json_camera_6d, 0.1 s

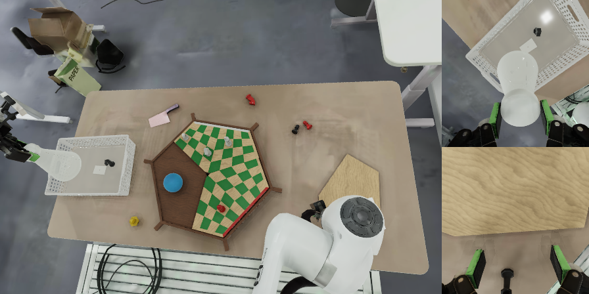R 299 240 758, 19 35 92, 35 85 -39, 82. L -557 15 763, 19 35 92, 76 54 -36, 52. Camera 853, -19 -34 -92
{"right": {"position": [0.299, 0.240, 0.758], "rotation": [0.917, -0.396, -0.040, 0.350, 0.850, -0.394], "gripper": 0.082}, "left": {"position": [-0.557, 0.015, 0.763], "rotation": [0.617, -0.770, 0.163, 0.764, 0.535, -0.361], "gripper": 0.052}}

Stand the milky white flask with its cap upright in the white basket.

{"right": {"position": [0.299, 0.240, 0.758], "rotation": [0.917, -0.396, -0.040, 0.350, 0.850, -0.394], "gripper": 0.082}, "left": {"position": [-0.552, 0.024, 0.789], "rotation": [0.615, -0.771, 0.164, 0.765, 0.534, -0.359], "gripper": 0.012}}
